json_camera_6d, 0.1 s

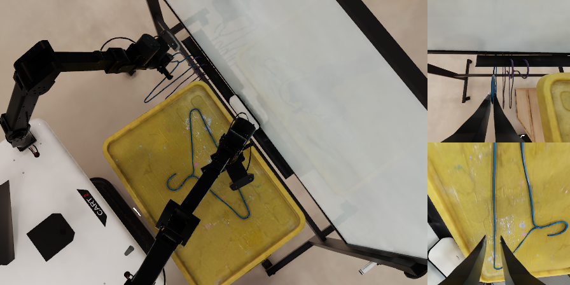R 40 59 1314, -1 23 97, -88 45 -12, 24. L -146 -285 1413, 54 -21 82, 58 79 -18, 5. Camera 1304, 0 -21 -98
{"right": {"position": [0.040, 0.059, 1.314], "rotation": [0.467, 0.861, -0.201, -0.884, 0.451, -0.122], "gripper": 0.024}, "left": {"position": [-0.146, -0.285, 1.413], "rotation": [0.607, -0.573, -0.551, 0.585, 0.791, -0.178], "gripper": 0.005}}

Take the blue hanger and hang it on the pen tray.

{"right": {"position": [0.040, 0.058, 1.314], "rotation": [0.467, 0.862, -0.200, -0.884, 0.450, -0.122], "gripper": 0.024}, "left": {"position": [-0.112, -0.304, 1.421], "rotation": [0.585, -0.565, -0.582, 0.590, 0.789, -0.172], "gripper": 0.000}}
